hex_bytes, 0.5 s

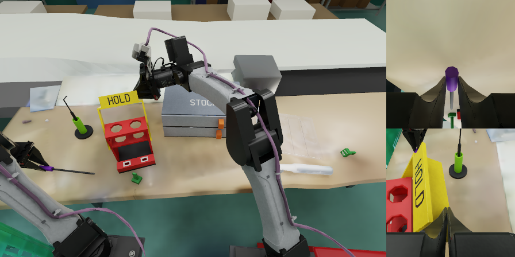R -180 431 488, -97 21 -14, -14 2 99, 0. L -481 600 322, 13 99 3, 10 -4 99, 15. Camera 628, 2 77 64, 100 -2 0

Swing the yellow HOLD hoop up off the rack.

70A8D084A8097FB7FAFFF7FA7FE8077FF7F07FDFFF
